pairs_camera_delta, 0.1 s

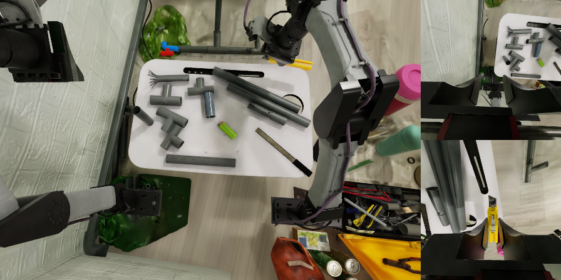R 226 -258 693, -17 9 98, 27 -95 13, 25. L -307 -138 460, 4 -27 96, 100 1 -4, 54. Camera 712, -3 -22 -98

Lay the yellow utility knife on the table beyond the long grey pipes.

R: position x=+0 y=+9 z=+34 rotation rx=-3.5 ry=-4.1 rz=-6.7 grip=-25 | L: position x=+0 y=+0 z=+0 grip=+1
